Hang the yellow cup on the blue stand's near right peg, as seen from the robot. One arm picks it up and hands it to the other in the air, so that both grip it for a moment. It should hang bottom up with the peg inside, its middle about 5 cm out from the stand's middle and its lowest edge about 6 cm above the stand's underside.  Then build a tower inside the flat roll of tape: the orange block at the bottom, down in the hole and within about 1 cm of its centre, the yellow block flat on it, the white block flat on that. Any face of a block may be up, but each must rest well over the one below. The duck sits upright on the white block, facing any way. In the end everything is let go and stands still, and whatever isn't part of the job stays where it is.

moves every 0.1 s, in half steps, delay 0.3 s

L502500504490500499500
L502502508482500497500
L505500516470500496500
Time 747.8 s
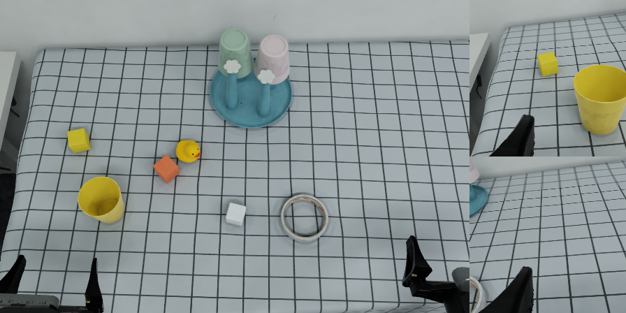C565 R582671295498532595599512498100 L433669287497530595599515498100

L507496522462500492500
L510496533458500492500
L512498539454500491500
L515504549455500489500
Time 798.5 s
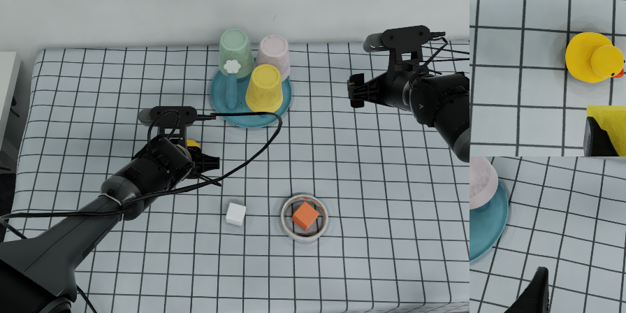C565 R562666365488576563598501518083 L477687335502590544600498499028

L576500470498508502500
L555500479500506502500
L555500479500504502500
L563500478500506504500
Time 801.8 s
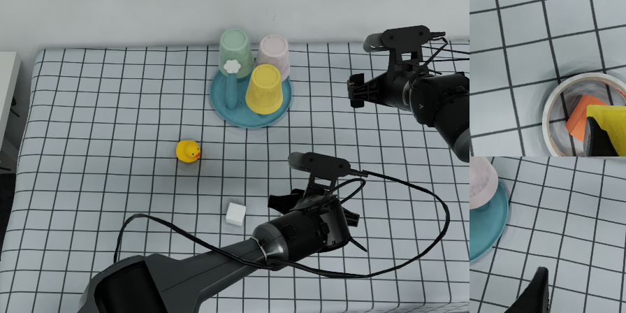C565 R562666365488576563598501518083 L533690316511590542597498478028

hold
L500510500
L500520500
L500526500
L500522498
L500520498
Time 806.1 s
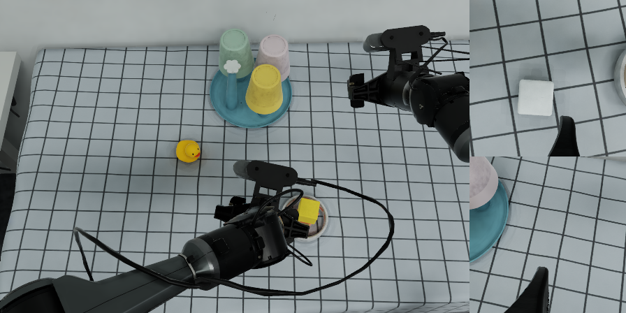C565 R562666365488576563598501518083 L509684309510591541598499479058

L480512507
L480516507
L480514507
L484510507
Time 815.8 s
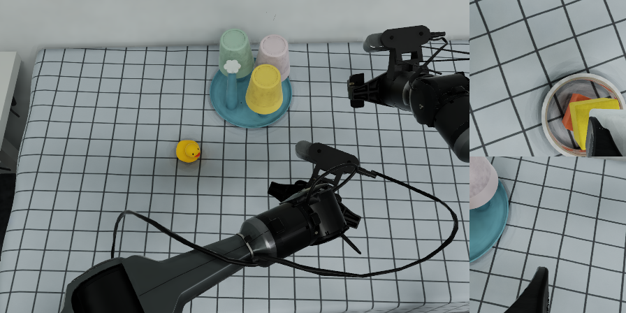C565 R562666365488576563598501518083 L533682316518590539592499461026

L498520502
L498522504
L498524504
L498522504
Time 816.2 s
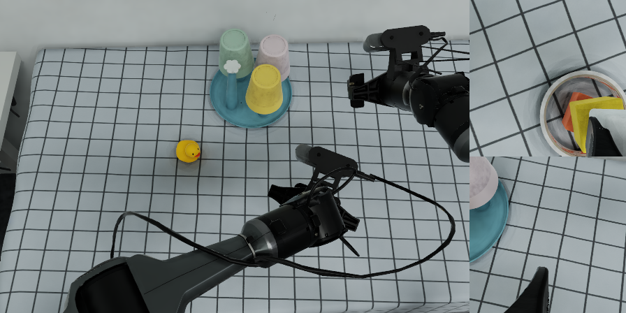C565 R562666365488576563598501518083 L534685315518590539592498461026

L498514504
L498508504
L498506504
L498506504
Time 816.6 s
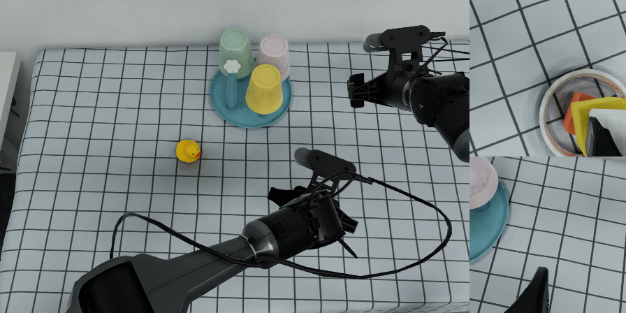C565 R562666365488576563598501518083 L534688315518590539592498461026

L498506504
L498504504
L498502502
hold
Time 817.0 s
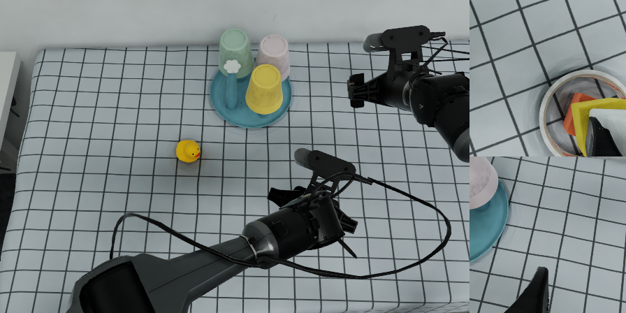C565 R562666365488576563598501518083 L534688315518590539592498461026

hold
hold
hold
L498500502500500500540
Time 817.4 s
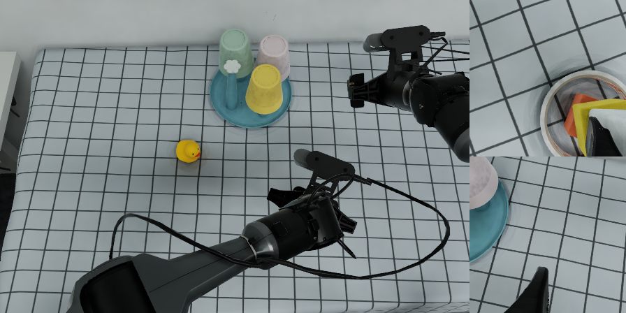C565 R562666365488576563598501518083 L534689316518590539592499461026

L498500502500500500540
L500500502500500500534
L500498502500500500515
L500498502500500500505
hold
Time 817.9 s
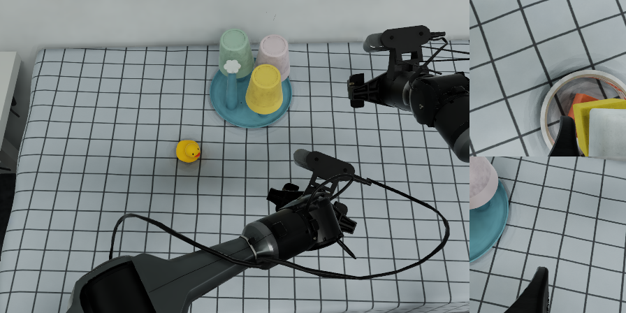C565 R562666365488576563598501518083 L533689315518590539592499461063

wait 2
L498474496
L497448490
L474422497500494500500
L454404503502490498500
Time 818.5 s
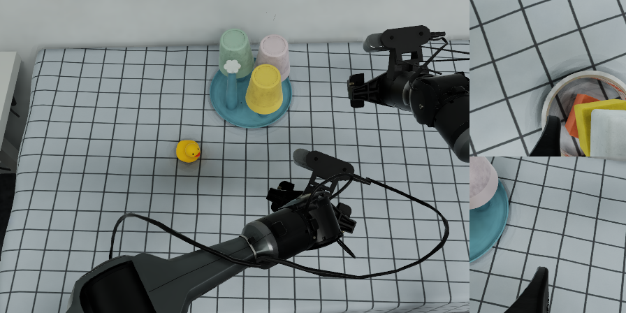C565 R562666365488576563598501518083 L533689316518590539592499461072

L435426514502486498500
L422458526502486498500
L414486531502484502500
L414502531502486502500
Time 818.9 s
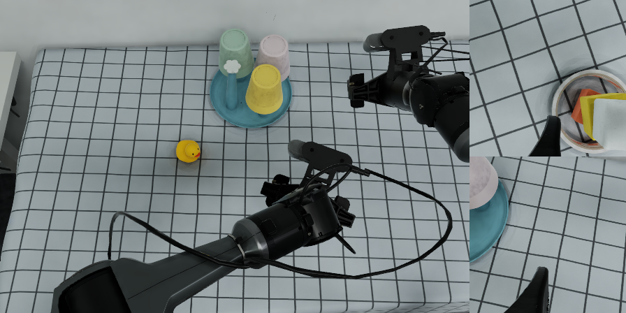C565 R562666365488576563598501518083 L529678316517590541593499464072

L420506535504486500500
L422506536504488498500
L424510538504488498500
L424514540504488498500
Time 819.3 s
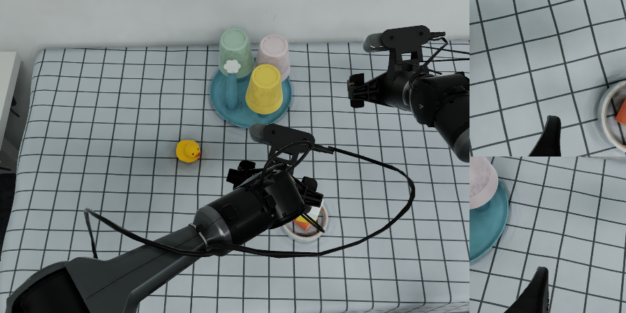C565 R562666365488576563598501518083 L515675321512589543596500473072

L426516540506488498500
L426520540506488498500
L428522540506488498500
L428524538506488498500
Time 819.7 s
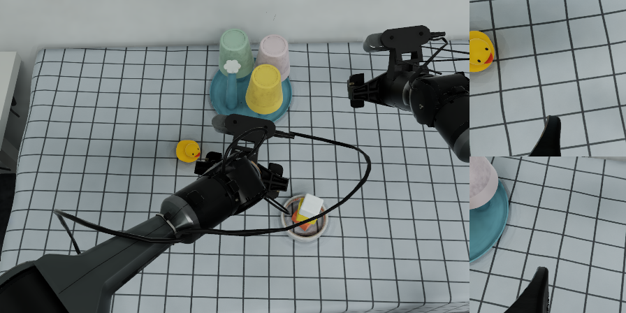C565 R562666365488576563598501518083 L500678328509589545598500482072

L432528538504488498500
L438528537504488498500
L448526533504490498500
L458528526504492500500
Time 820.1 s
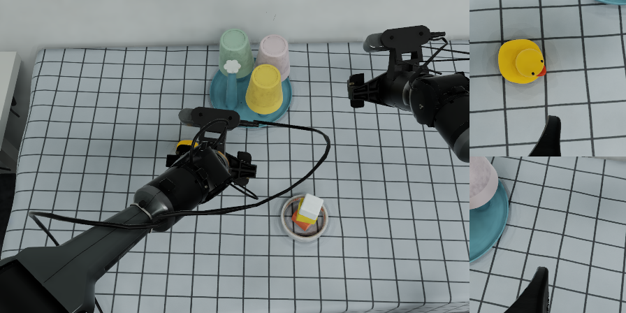C565 R562666365488576563598501518083 L488683335505588548599500490072

L469530518502492500500
L475528515500494500500
L481524513500494498500
L483522509
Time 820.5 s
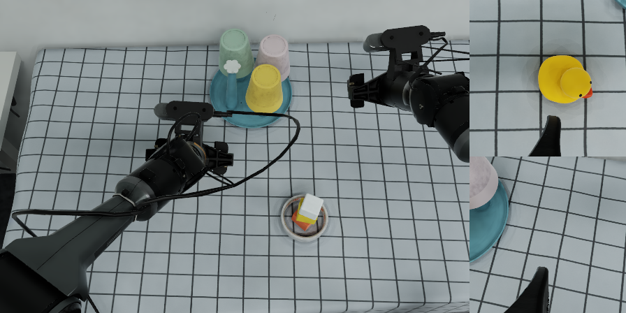C565 R562666365488576563598501518083 L480686340503586550600500495072

L486520507
L488518505500496500500
L490518505
L490518505
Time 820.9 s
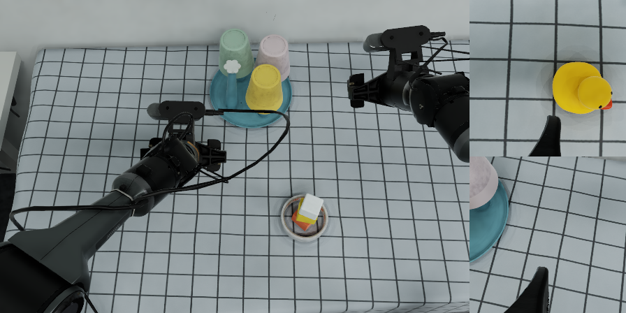C565 R562666365488576563598501518083 L477689342502586551600499497072

L492514504
L494512500
L496508498
L498508498
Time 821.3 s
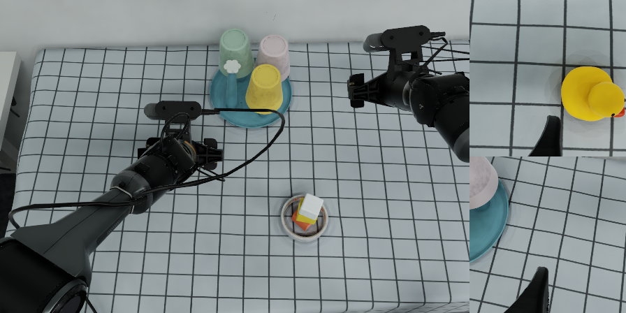C565 R562666365488576563598501518083 L476691343502586551600499499072

L498506498
L498506496
L498506496
L500504498
hold
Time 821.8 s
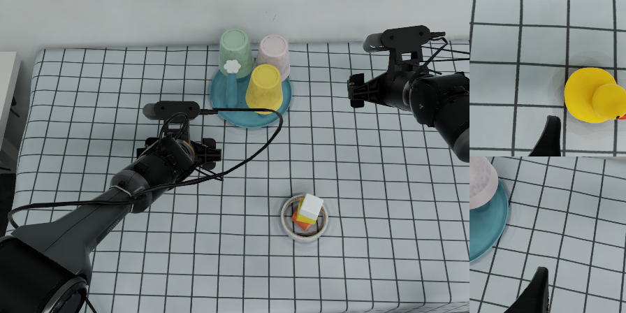C565 R562666365488576563598501518083 L475691343502586551600499499072

hold
hold
hold
L501516512
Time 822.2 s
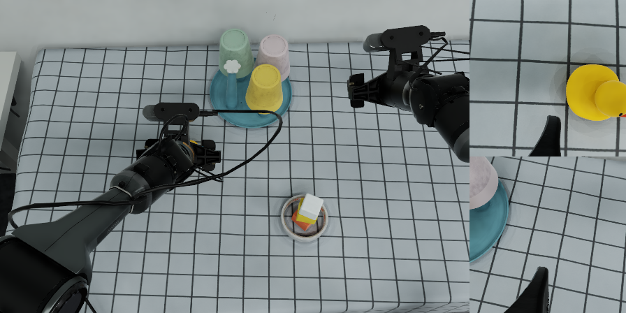C565 R562666365488576563598501518083 L475692343501586551600499499072

L501534522
L500544530
L502538532
L504528530
L505520526
L503510520
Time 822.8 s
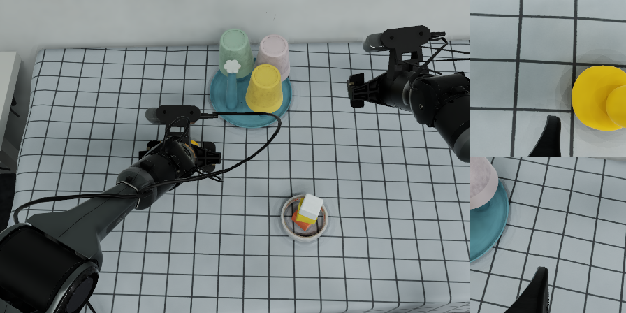C565 R562666365488576563598501518083 L474700346501587549600500499072

L503506518
L503504518
L503506518
L503506518
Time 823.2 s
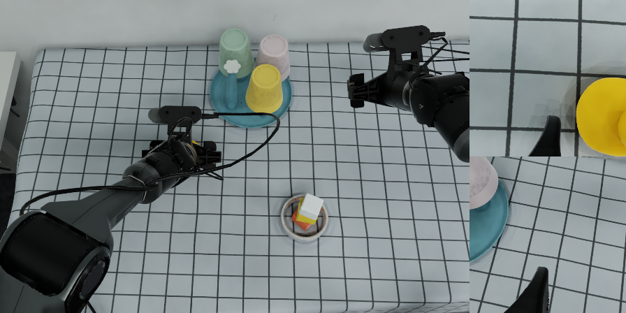C565 R562666365488576563598501518083 L475703348501587550600500499072

L503506518
L503504516
L503500512
L503496510
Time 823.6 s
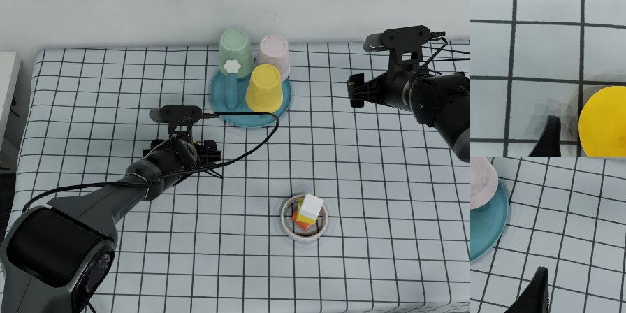C565 R562666365488576563598501518083 L475706350501587550600500499072

L503492510
L504492508
L502492508
L502492508
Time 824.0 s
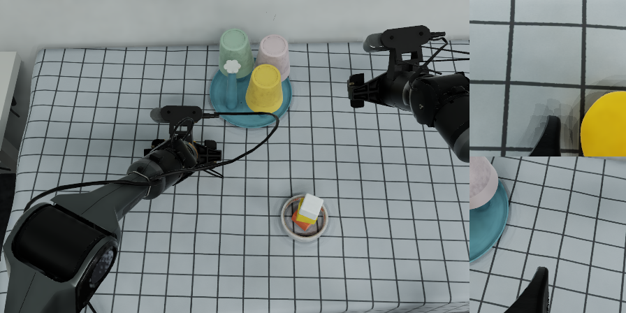C565 R562666365488576563598501518083 L475707350501587550600499499072

L502494506
L502496504
hold
hold
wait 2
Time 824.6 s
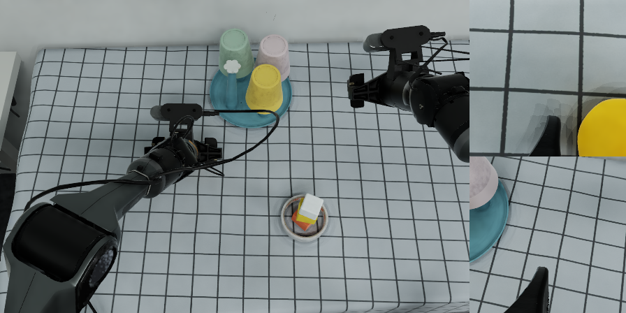C565 R562666365488576563598501518083 L475706351501586551600499499072

L500500500500498500495
L500500500500498500495
L500500500500498500492
L500500500500500500492
L498502498500500502492
L500502498500500502492
L500502498500500500492
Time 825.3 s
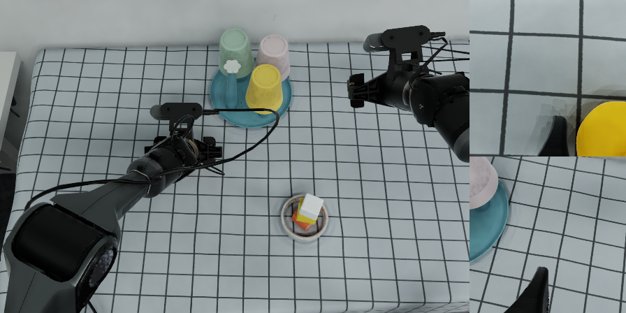C565 R562666365488576563598501518083 L475706351501586551600499500062

L498502498500500500492
L498502498500500500492
L498502498500500500492
L500502498500500500492
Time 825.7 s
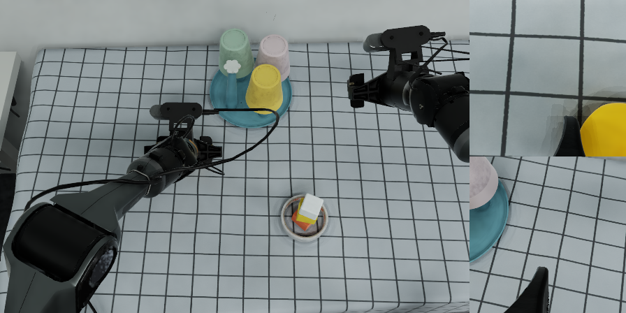C565 R562666365488576563598501518083 L475706352501586551600499500052

L500502498498500500492
L500502498498500500492
L500502498498500500495
L500500498500500500495
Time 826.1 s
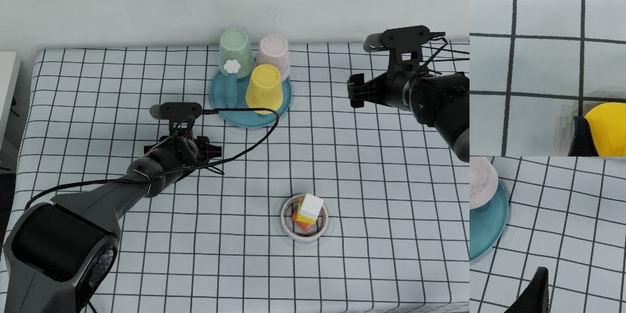C565 R562666365488576563598501518083 L475706352501586552600499500043

L500472498500500500506
L502444496500502500500
L519408487500508500500
L537380482502514500500
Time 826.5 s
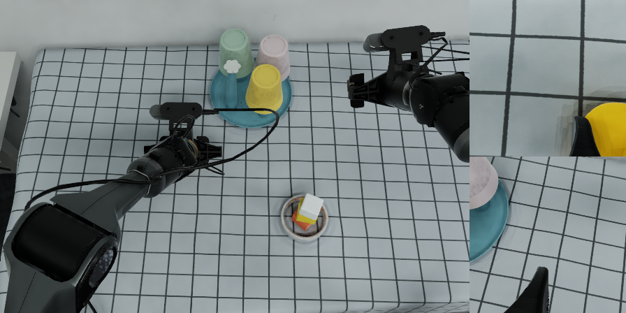C565 R562666365488576563598501518083 L475706352501586551600499500042

L568378468502520498500
L591388453502524498500
L593416449500522498500
L585436451500518500500
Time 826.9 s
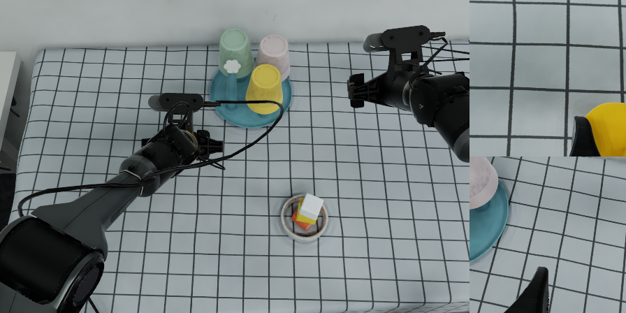C565 R562666365488576563598501518083 L479691349503586550600499495042

L577448454500514500500
L554460467502510500500
L556462467502510498500
L562462465502510496500
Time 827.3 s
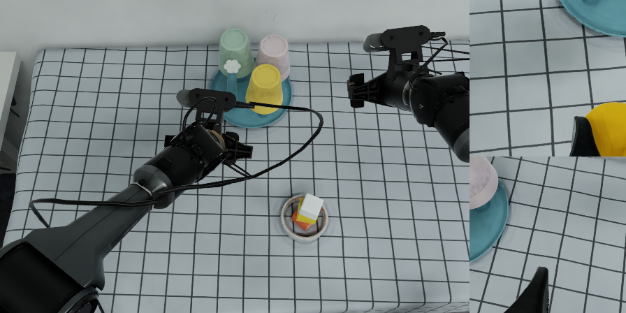C565 R562666365488576563598501518083 L491682342508587549599499485042

L575460458502510498500
L560464467504508496500
L560470467504508498500
L562476465502510498500
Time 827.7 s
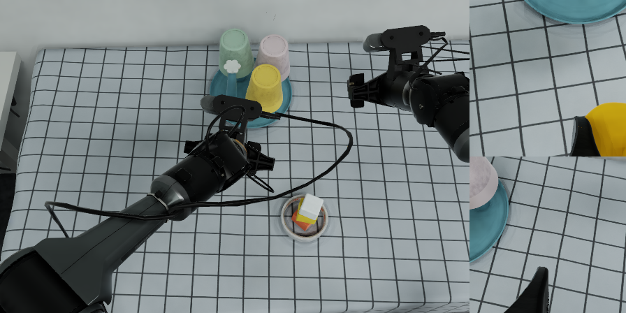C565 R562666365488576563598501518083 L502677335512587548597499477042

L575474458502512498500
L558482467502508500500
L558488465502508500500
L560492465502508500500
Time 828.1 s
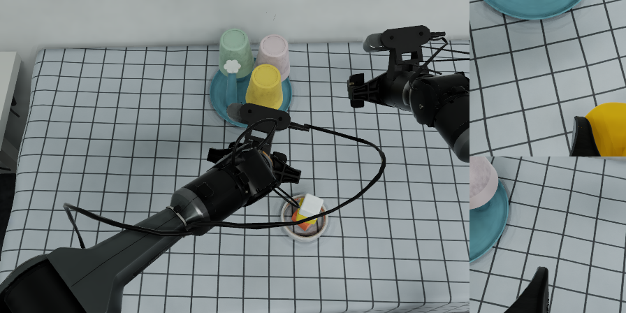C565 R562666365488576563598501518083 L511674330515587548596499473042

L562492463502510500500
L558492467502508500500
L537492480
L529496486502504500500
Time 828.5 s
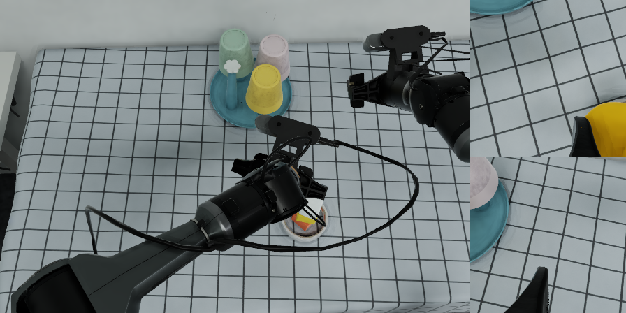C565 R562666365488576563598501518083 L522673323518587546594499467042

L527498488
L527500486502504498500
L527498486
L525496489502504498500
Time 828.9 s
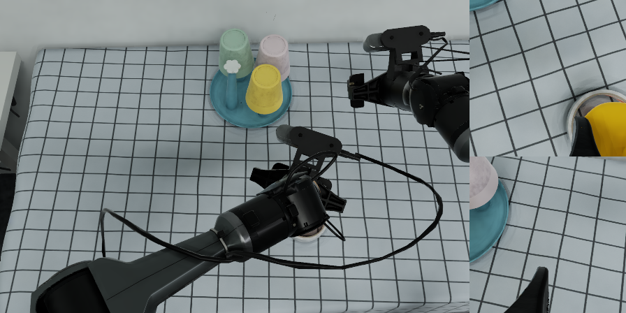C565 R562666365488576563598501518083 L527674320519587546593499464042

L523496491
L523496491
L523496491504504498500
L520494493
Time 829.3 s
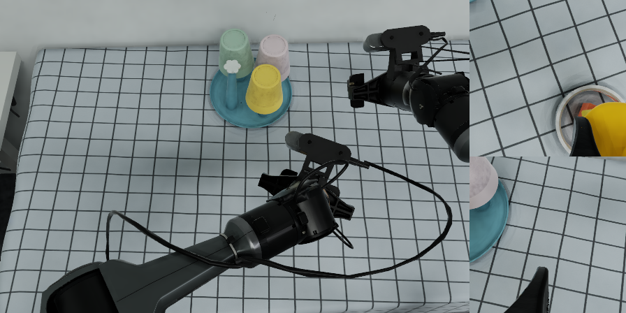C565 R562666365488576563598501518083 L530675318519587545593499463042

L514492497
L512490499
L510488501
L510488501
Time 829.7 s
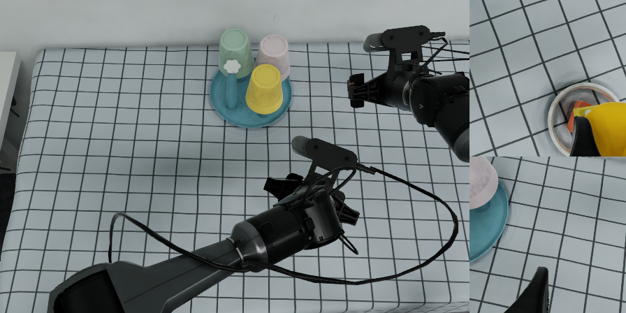C565 R562666365488576563598501518083 L532676317520587545592499461042

L510490501
L508492498
L504494500
L502498500
hold
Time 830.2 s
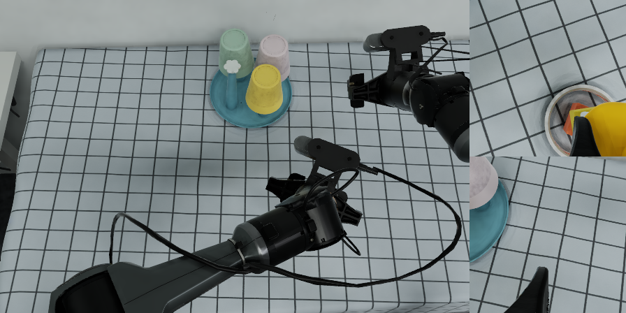C565 R562666365488576563598501518083 L533675317520587546592499461042

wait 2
L502510500
L502518500
L500524500
L498524498
L496526498
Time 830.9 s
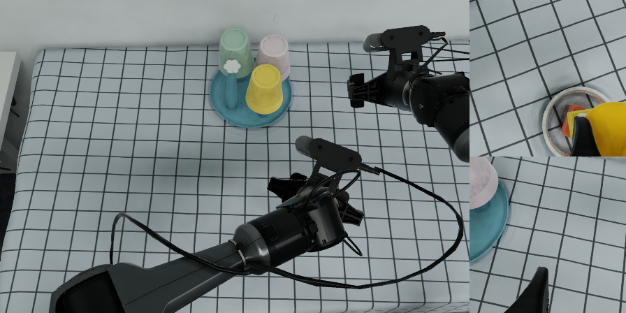C565 R562666365488576563598501518083 L534675317521586546592498461042

L494526498
L494526498
L494528498
L496524498
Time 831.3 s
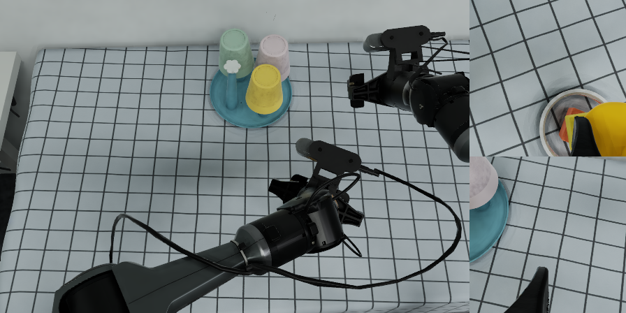C565 R562666365488576563598501518083 L534678317522586547592498461042

L494520498
L494514498
L494510498
L494510498
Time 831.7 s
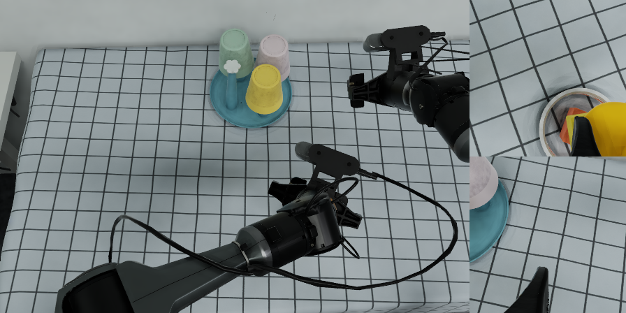C565 R562666365488576563598501518083 L534680317522586547592498461042

L494510498
L496508498
L496506500
L498504500
hold
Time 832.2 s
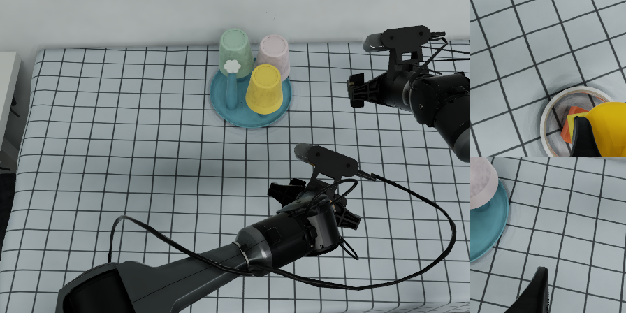C565 R562666365488576563598501518083 L534681317521586546592498461042

hold
hold
L500500500500500500531
L500500500500500500531
L498500502500500500519
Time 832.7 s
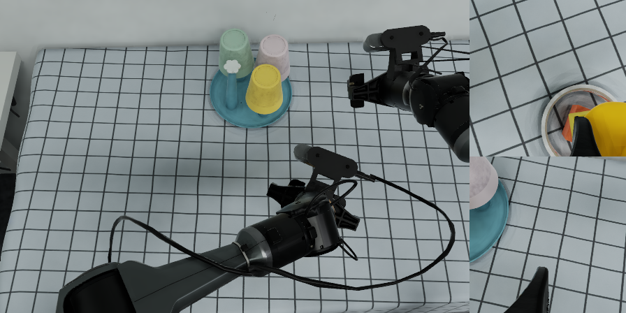C565 R562666365488576563598501518083 L534681317521586546592499461042

hold
hold
hold
hold
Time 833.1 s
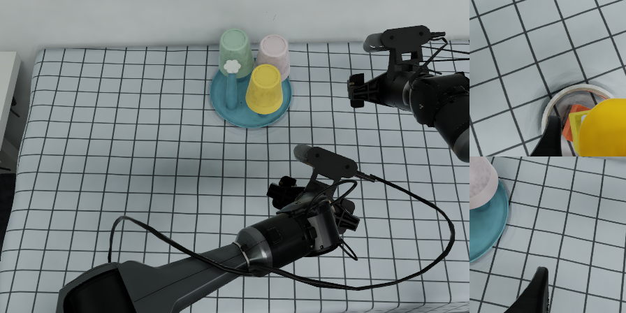C565 R562666365488576563598501518083 L534682317521586546592499461071

L498478496
L494458492
L485432479
L480410469
L468420458
L462442456
L458466458
